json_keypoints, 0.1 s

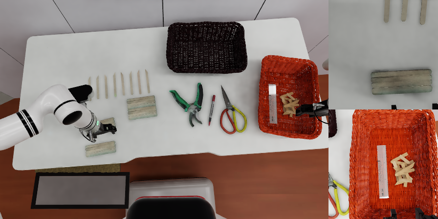R 313 -446 160, 9 -1 -100, -15 -99 0, 35. L 307 225 40, 0 0 -100, 19 -98 0, 61. Camera 146 -5 853, 28 1 -96, -5 -100 -2
{"right": {"points": [302.7, -445.0, 279.2, 317.5, -419.4, 159.8, 309.4, -473.4, 159.7]}, "left": {"points": [307.5, 225.0, 160.5, 314.9, 185.7, 40.3, 299.4, 265.3, 40.6]}}

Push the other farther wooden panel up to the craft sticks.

{"right": {"points": [302.8, -445.0, 279.0, 317.6, -419.7, 159.6, 309.6, -473.1, 159.5]}, "left": {"points": [302.9, 241.9, 160.2, 311.5, 201.7, 40.3, 294.2, 281.9, 40.2]}}
